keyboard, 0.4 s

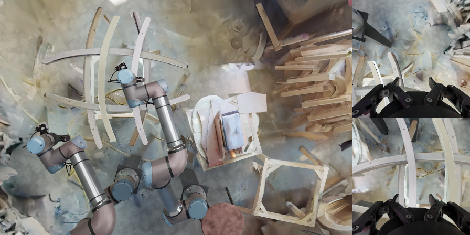R -173 1657 87, 0 100 0, -100 0 4, 88. L -584 1601 -235, 0 100 0, -100 0 7, 87. Camera 2285, 5 100 -8, 100 -5 0

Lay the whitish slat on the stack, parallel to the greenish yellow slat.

esc
